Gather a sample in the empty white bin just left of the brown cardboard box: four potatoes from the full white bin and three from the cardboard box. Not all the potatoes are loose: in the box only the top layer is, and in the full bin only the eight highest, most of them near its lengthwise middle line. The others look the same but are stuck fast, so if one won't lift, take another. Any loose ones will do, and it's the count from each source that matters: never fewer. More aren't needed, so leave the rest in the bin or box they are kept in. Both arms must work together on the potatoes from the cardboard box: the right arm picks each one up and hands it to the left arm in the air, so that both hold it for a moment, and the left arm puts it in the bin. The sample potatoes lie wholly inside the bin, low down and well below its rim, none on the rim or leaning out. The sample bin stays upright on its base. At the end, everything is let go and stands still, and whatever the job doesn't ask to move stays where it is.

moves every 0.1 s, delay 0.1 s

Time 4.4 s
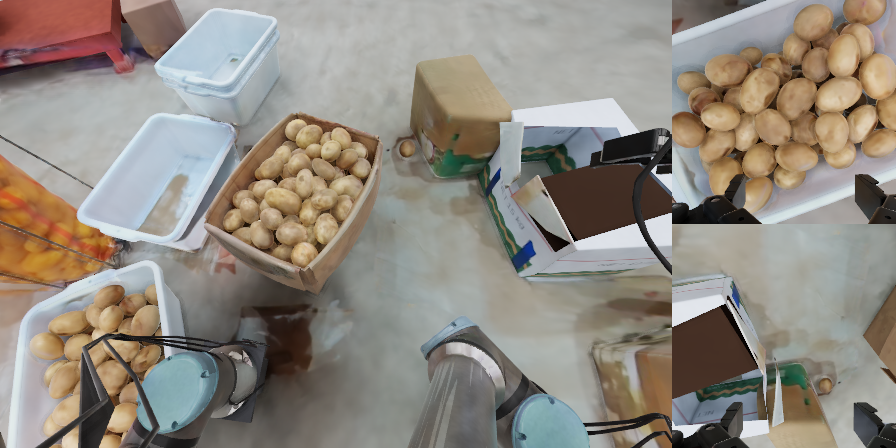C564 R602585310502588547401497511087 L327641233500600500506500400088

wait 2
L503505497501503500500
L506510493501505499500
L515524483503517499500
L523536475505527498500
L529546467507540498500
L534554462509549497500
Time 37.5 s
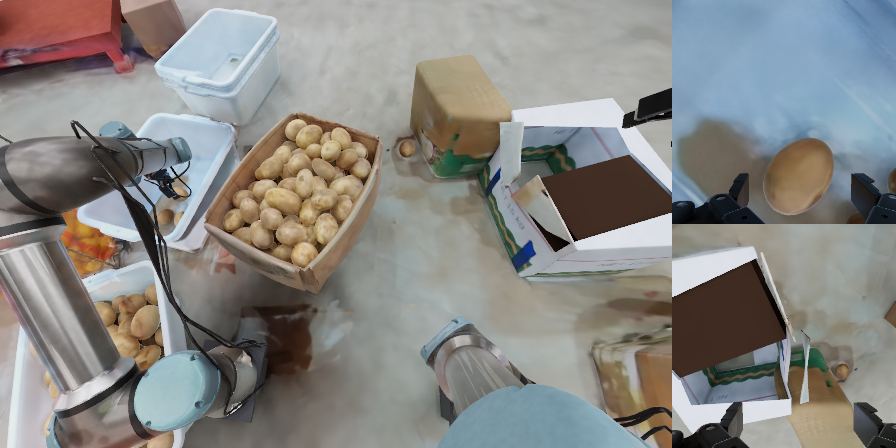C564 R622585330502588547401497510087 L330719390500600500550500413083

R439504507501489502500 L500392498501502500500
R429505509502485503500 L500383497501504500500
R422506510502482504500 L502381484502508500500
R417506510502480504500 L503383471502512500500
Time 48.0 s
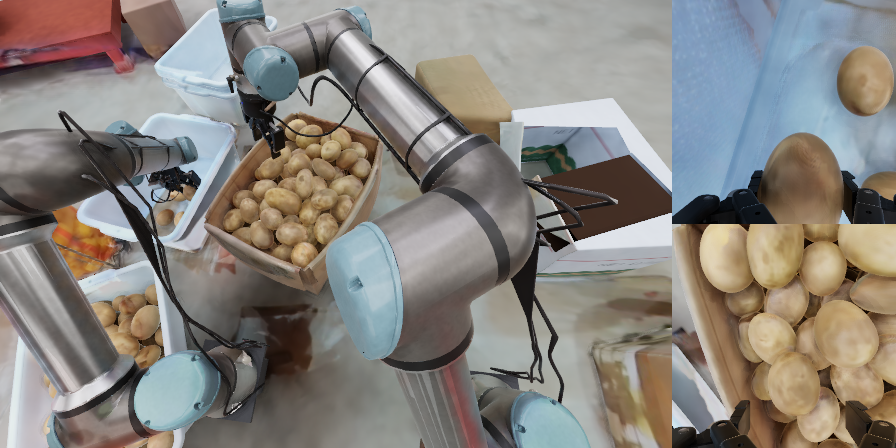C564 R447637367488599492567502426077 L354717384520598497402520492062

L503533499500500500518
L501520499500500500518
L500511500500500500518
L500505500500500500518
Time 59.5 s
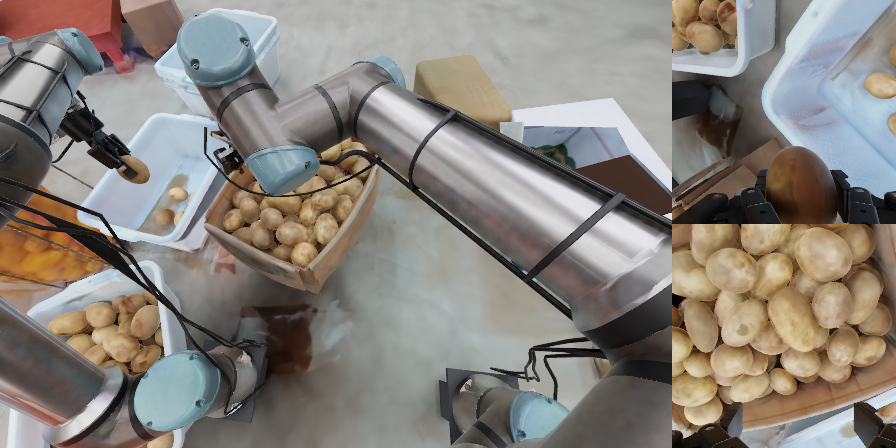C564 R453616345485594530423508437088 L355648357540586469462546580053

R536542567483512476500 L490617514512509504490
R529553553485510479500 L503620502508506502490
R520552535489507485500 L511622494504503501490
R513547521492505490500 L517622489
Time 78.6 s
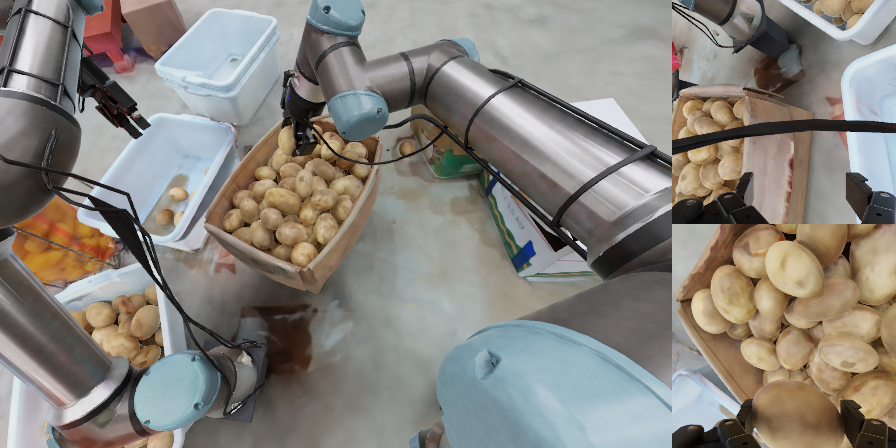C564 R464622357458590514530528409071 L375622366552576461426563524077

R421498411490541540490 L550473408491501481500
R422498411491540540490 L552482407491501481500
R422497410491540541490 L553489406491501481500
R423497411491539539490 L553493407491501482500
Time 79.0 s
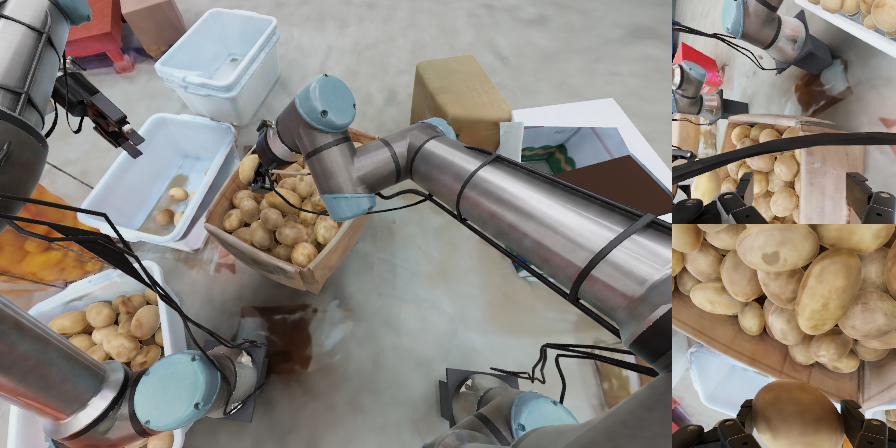C564 R444622336438574526488525404071 L386615344562564455437575519077

R424497411491538538490 L553496408492501483500
R431498419492532532490 L548497417493501486500
R437499426494526527490 L544498425495501489500
R451499442496518519490 L534498442496500492500
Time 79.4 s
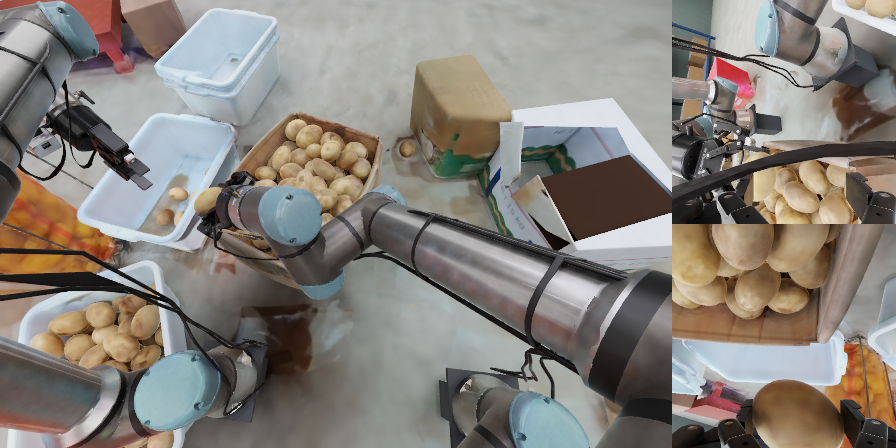C564 R425622316429555543454510412071 L398613322570551450448584514077

R463500455497511513490 L526499456498500495500
R477500471498507507490 L517499472499500497500
R486499484499504504490 L510499484
R493499492 L505499492
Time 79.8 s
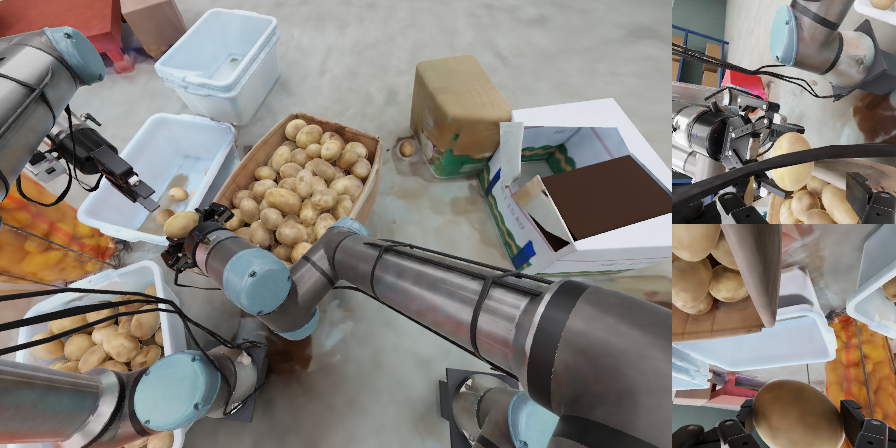C564 R415622304428548550443501418071 L405613310572546449453587512077

R497500497 L502499496
L501499498
hold
hold
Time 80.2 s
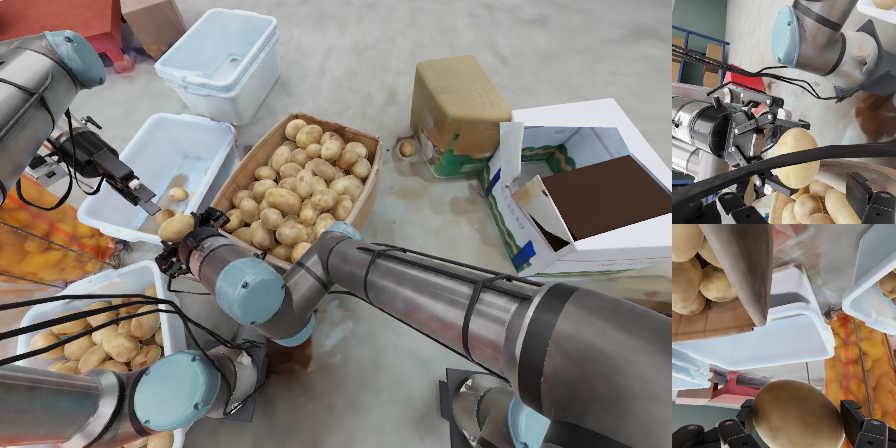C564 R414621302428547551442500418071 L406613309572546449453587512077

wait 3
L503503498
L506506495
L515513487
L524519480499500500500
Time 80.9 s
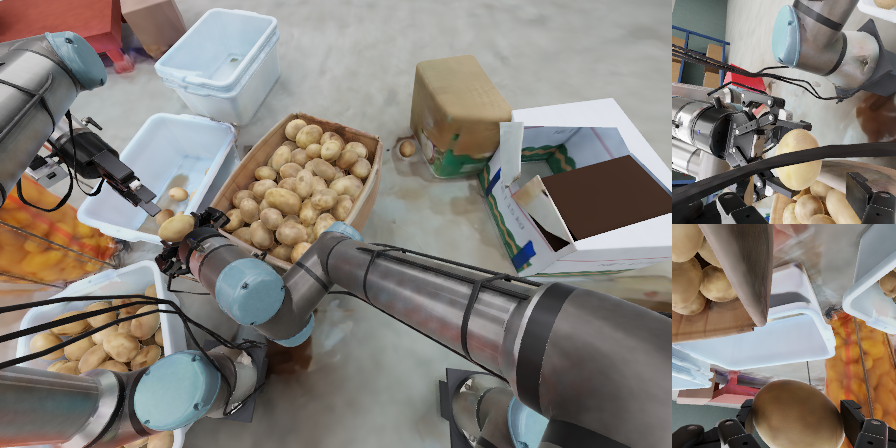C564 R414621302428547551442500419071 L407613308572546449453588512077

L529522477
L531522476
L528519479
L523516482
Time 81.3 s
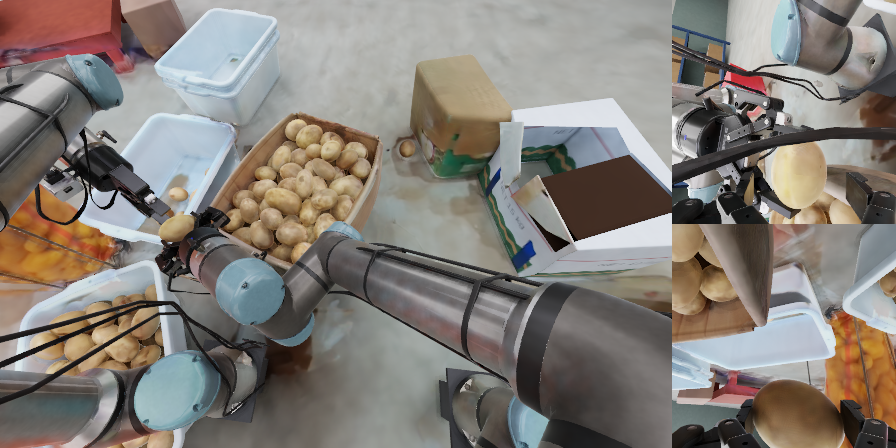C564 R414621303428547551442500419071 L413618303572545448453588511077

L516511488
L510507493
L505504496
L503503498
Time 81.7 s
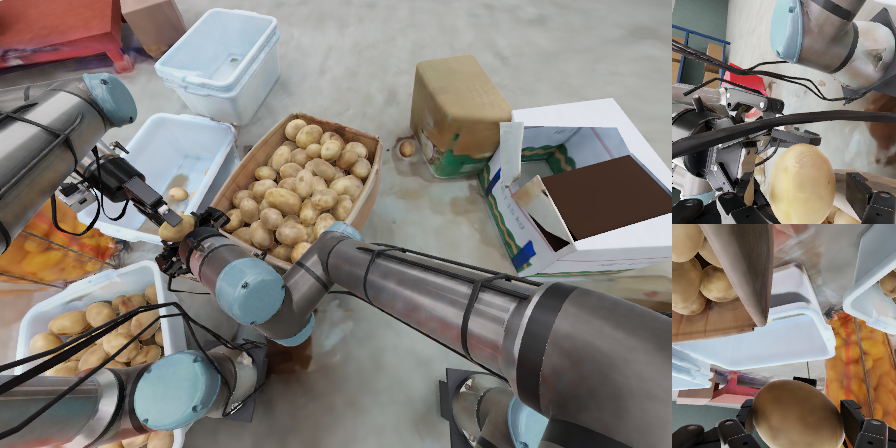C564 R414622303428547551442500419071 L417621300572545448453588511077

L501501500500500500460
L499500501500500500460
L499499501500500500460
L498499501
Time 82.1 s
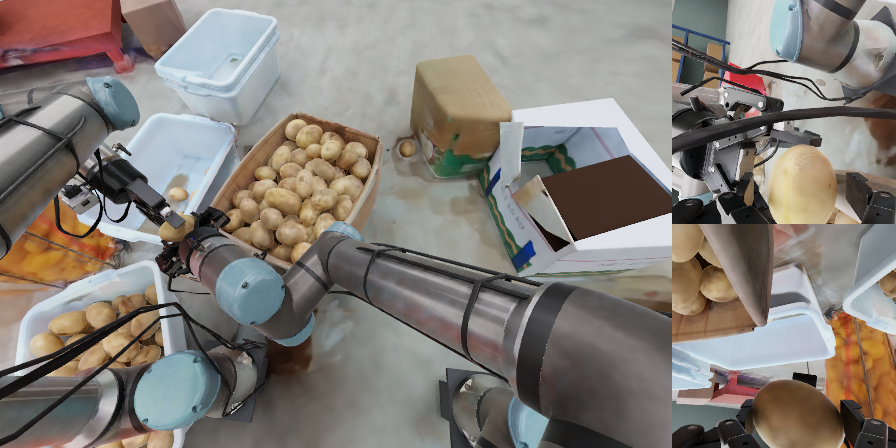C564 R414622303428547551442500419071 L418621299572545448453588511071

L498499501500500500460
L499499501500500500460
L499499501500500500460
L499499501500500500460
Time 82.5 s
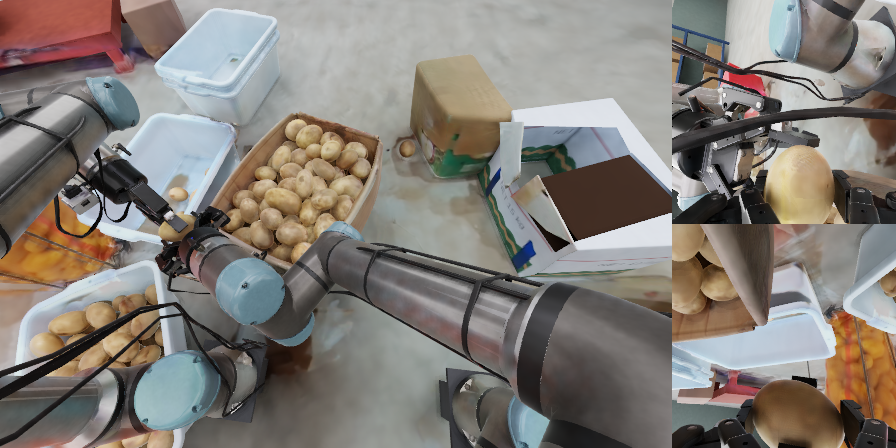C564 R414621303428547552442500419071 L418622299572546448453588512054

hold
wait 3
R500500499500499500518
R501500499500499500518
R506497495500499500518 L494499505
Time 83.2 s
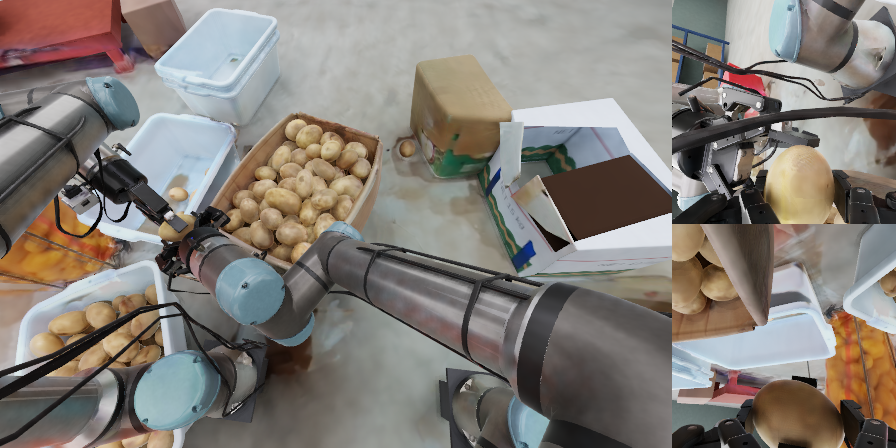C564 R414621303428547552442500419071 L418622299572546448453588512054

R511493492500500500518 L488500509
R527483481500500500517 L472502520
R541474472 L457505529501501501490
R553466463 L439508543504501505490
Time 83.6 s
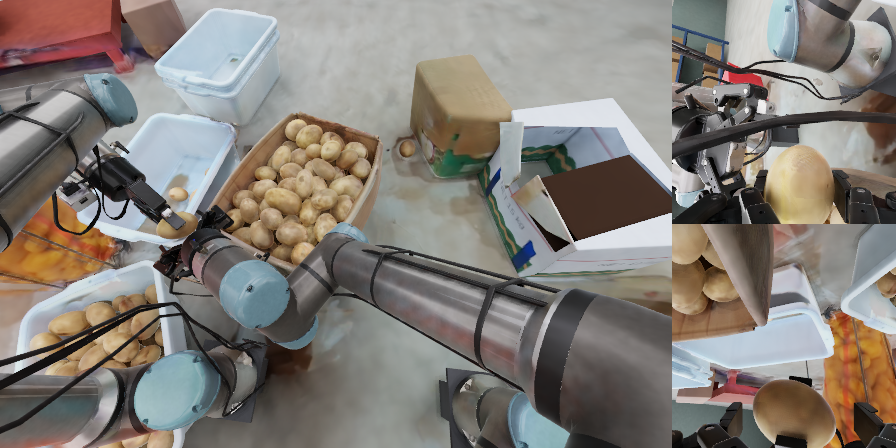C564 R417619301428547551442500418088 L415622301572546448453587512054

R561462457 L424511555507501509490
R554466462 L417513567510501513490
R545473468 L413516576513501517490
R530482479 L417518585515501520490
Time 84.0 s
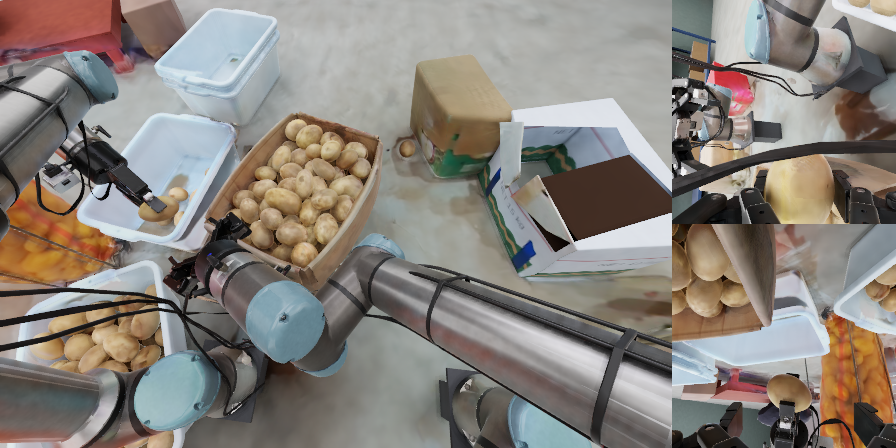C564 R429611291428546551442500418088 L400624314569553450448584517054

R518490487 L421519592516502522490
R510495493 L427520598517502523490
R505498497 L432520602518502524490
R503499499 L435520605518502524490
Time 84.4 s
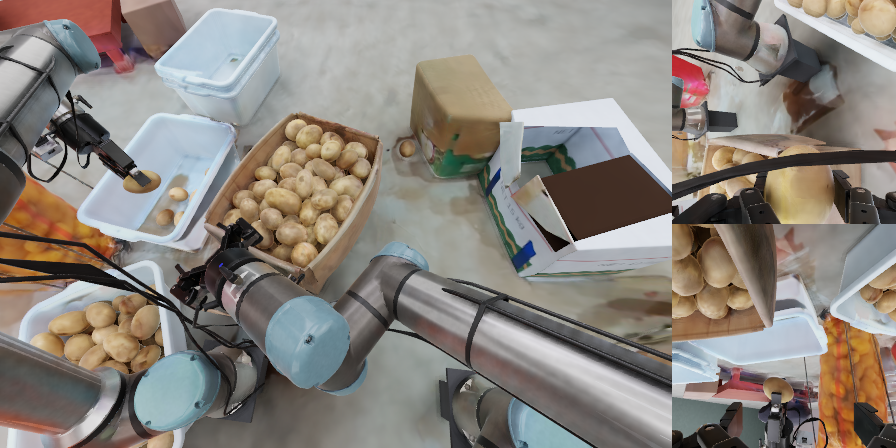C564 R435607287428546551442500418088 L381628335558570457435571528054

L438520606518502524490
L439521607518501524490
L439521607518501524490
L440525607518501524490
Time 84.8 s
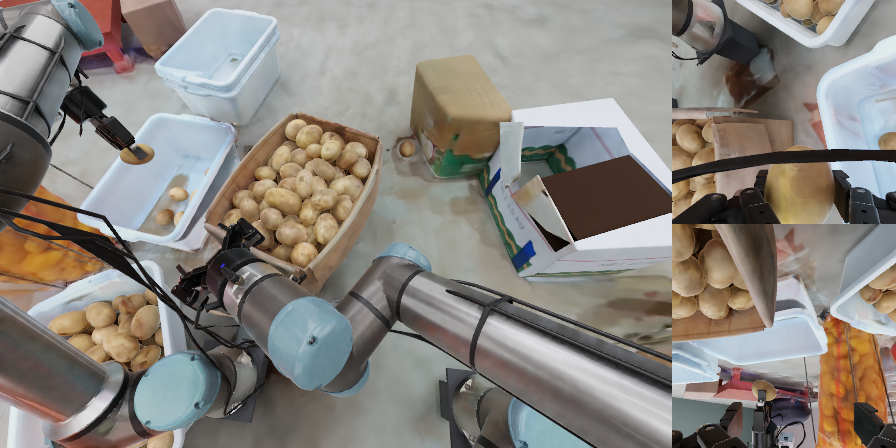C564 R436607287428547551442500418088 L366633360542585468423551538054

L441529606518502524490
L443542601518502524490
L446553596518502524490
L453571583517502522490
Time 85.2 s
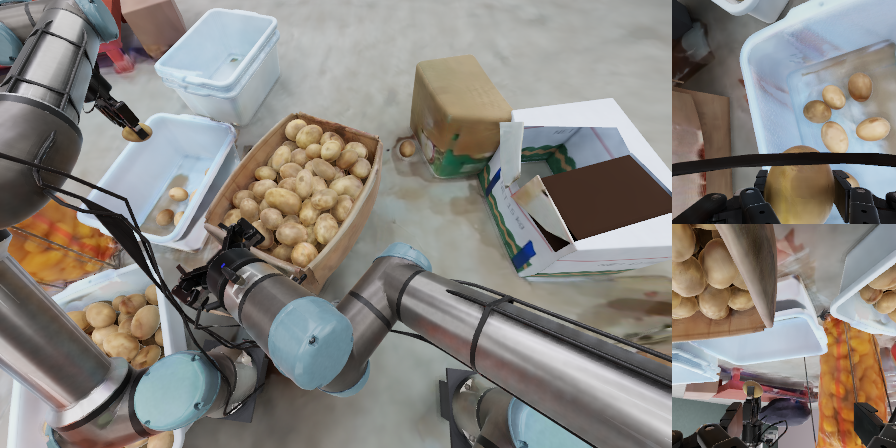C564 R436607287428547551442500418088 L353641386523596482416529545054

L459584572516501521490
L468598554513501517490
L476608539510501513490
L484615524506500509490
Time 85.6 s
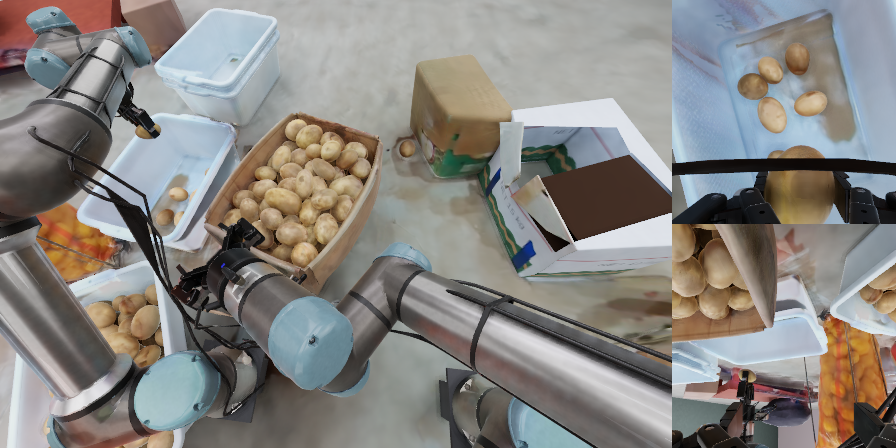C564 R436607287428547551442500418088 L343659404506600495413508549054

L490619513503500505490
L494621505501500503490
L497622501
L498618499
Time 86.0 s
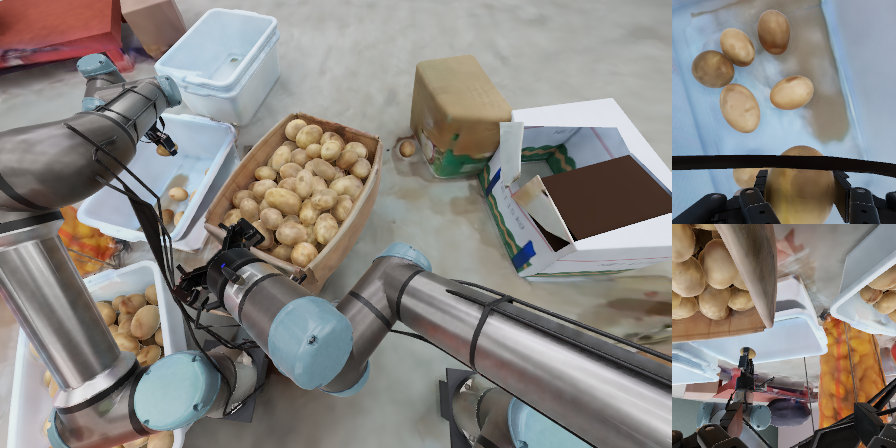C564 R436607287428547551442500418088 L340687409501600499413501549054

L498614498
L498597498
L498582498
L499563498
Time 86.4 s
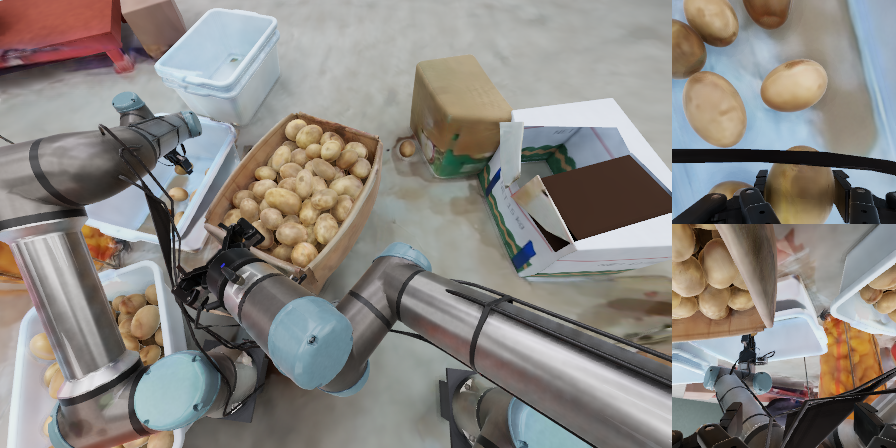C564 R436607287428547551442500418088 L340713409500600499413501550054

L499548498
L498532499500500500519
L498520499500500500519
L498512500500500500519
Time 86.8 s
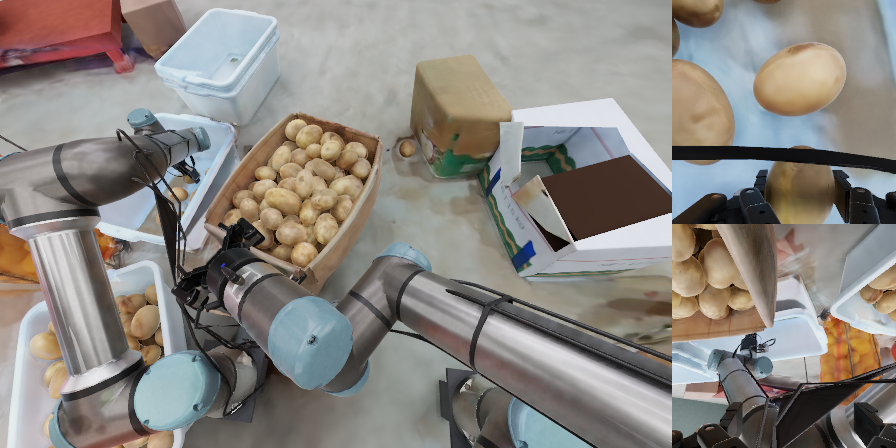C564 R436607287428547551442500418088 L340726408500600499413501550054

L498507500500500500519
L498504500500500500517
L498503500
L498502499
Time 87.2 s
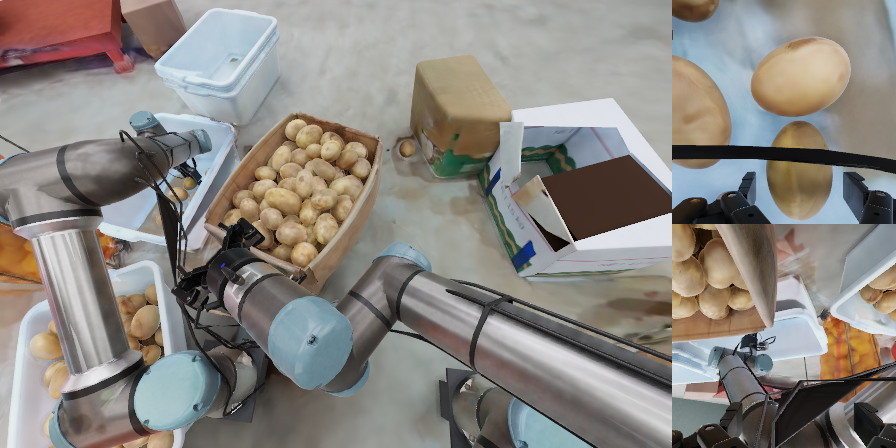C564 R436607287428547551442500418088 L340728408500600499413501550073

L498501499
hold
hold
L500493500
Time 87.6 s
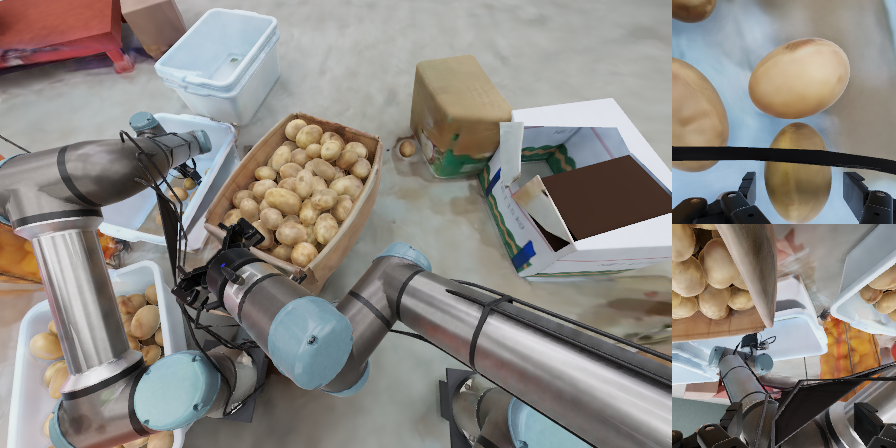C564 R436607287428547551442500418088 L340728408500600499413501550073

L500486500
L501470500
L500455501
L501433500
L501415500
L501398500500500500515
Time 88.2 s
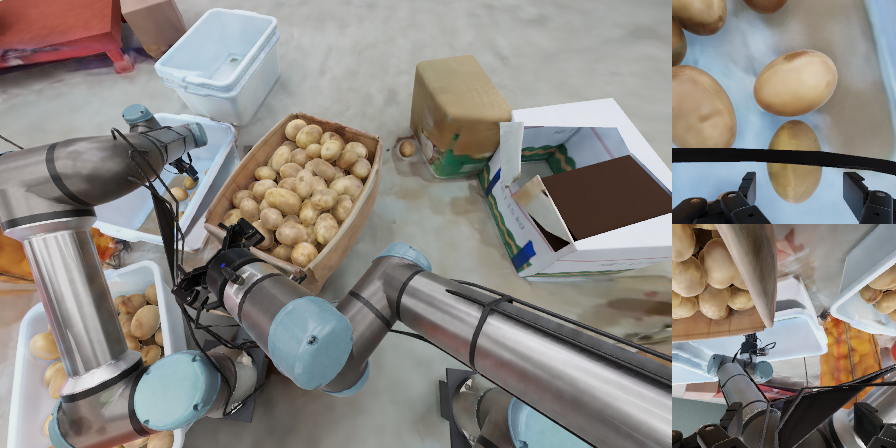C564 R436607287428547551442500418088 L340721408500600499413501550073

L501387500500500500515
L501380501500500500515
L501376501500500500515
L501384500500500500505
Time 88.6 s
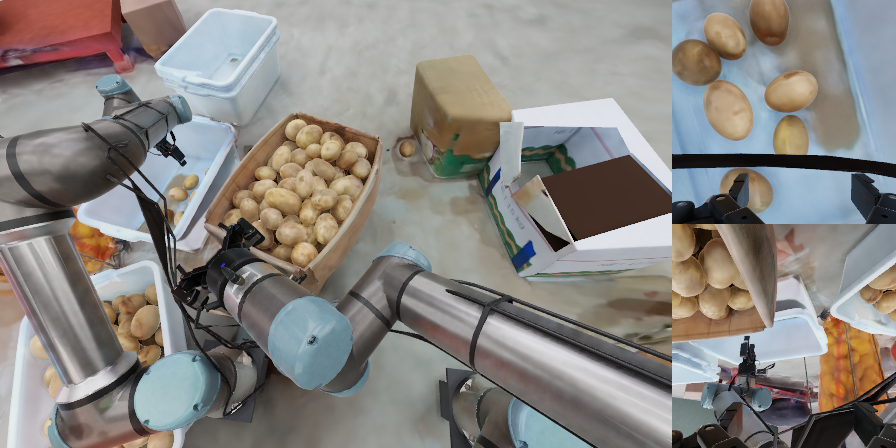C564 R436607287428547551442500418088 L340694409500600499413501550086

L501393500
L501414499
L501434499
L501456499
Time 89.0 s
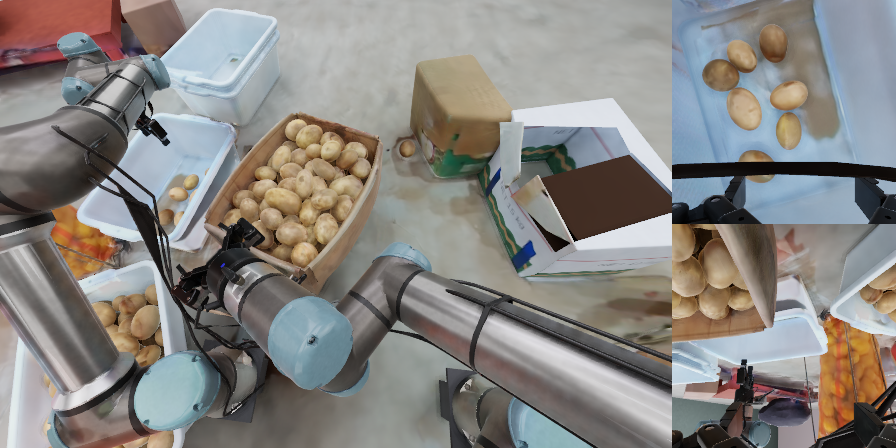C564 R436607287428547551442500418088 L340671409500600499413501550088

L501473499
L501484500
L501491500
L501494500
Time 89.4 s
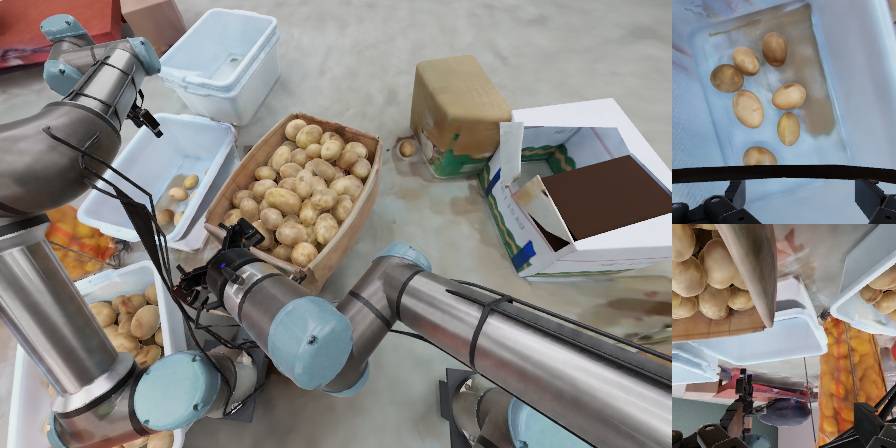C564 R436607287428547551442500418088 L340661409500600499413501550088

L501496500
L501497500
L501498500
hold
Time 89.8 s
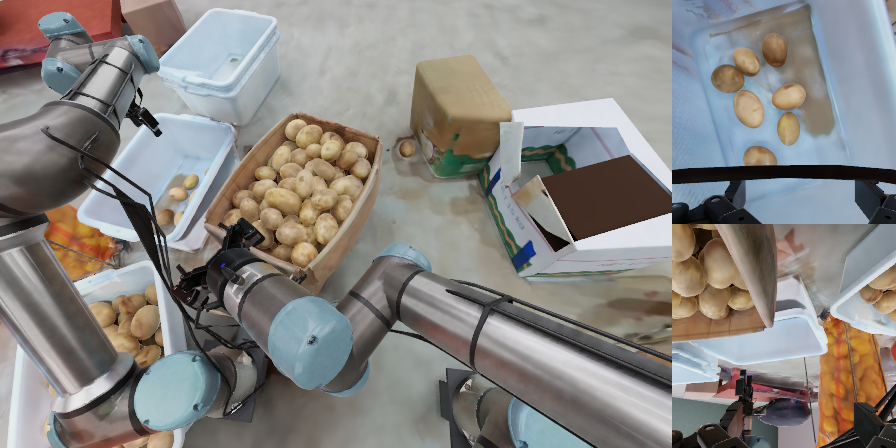C564 R436607287428547551442500418088 L340660409500600499413501550088

hold
hold
hold
hold
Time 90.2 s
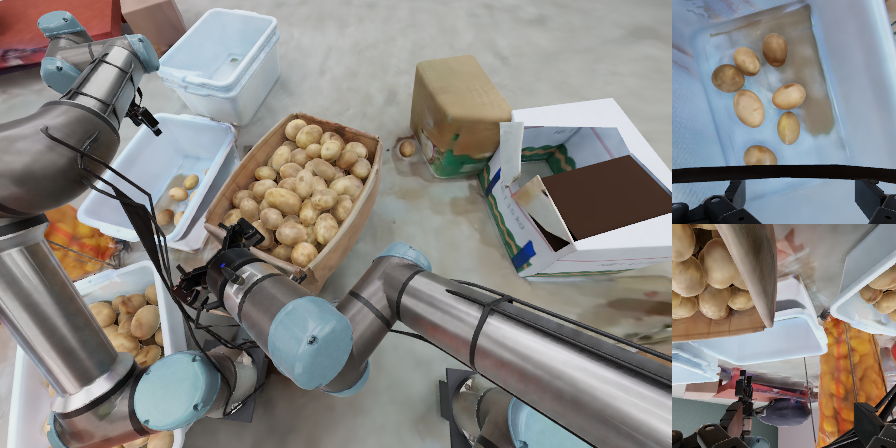C564 R436607287428547551442500418088 L340660409500600499413501550088

hold
hold
hold
hold
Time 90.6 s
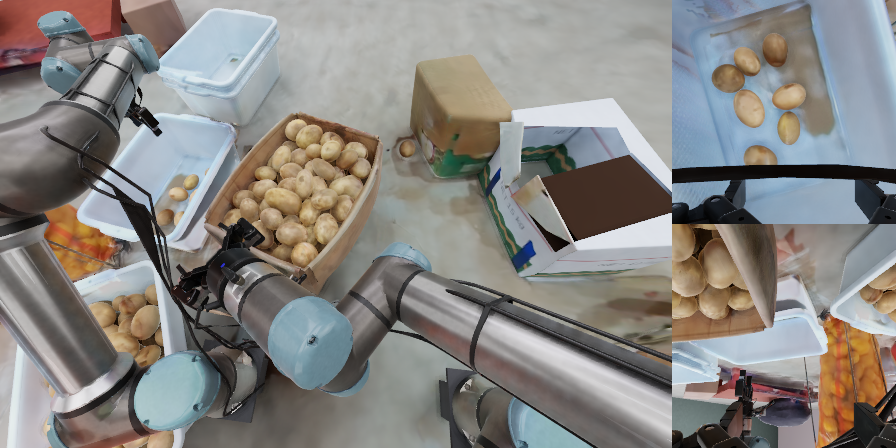C564 R436607287428547551442500418088 L340660409500600499413501550088

hold
hold
hold
hold
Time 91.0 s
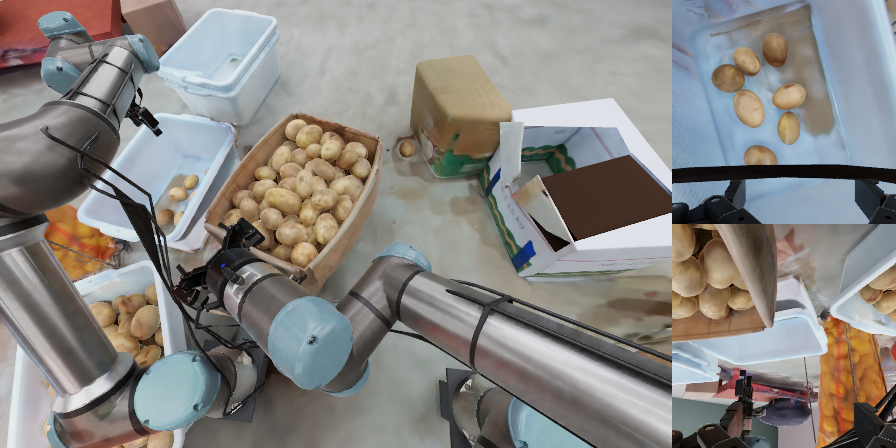C564 R436607287428547551442500418088 L340660409500600499413501550088

hold
hold
hold
hold
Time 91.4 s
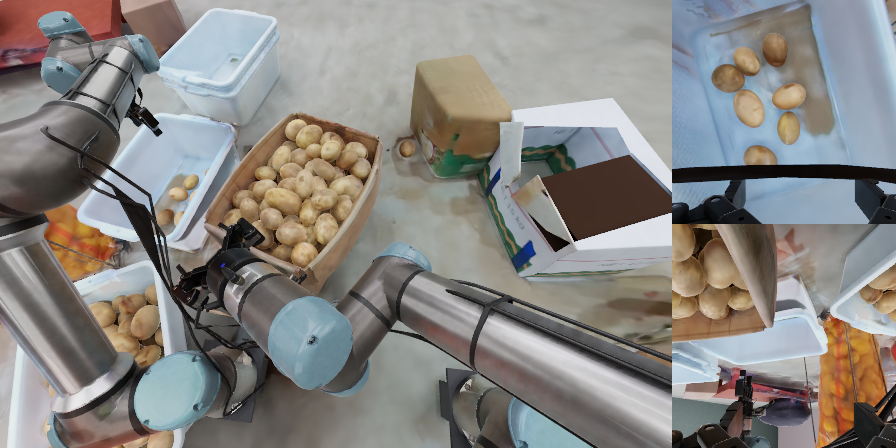C564 R436607287428547551442500418088 L340660409500600499413501550088

done
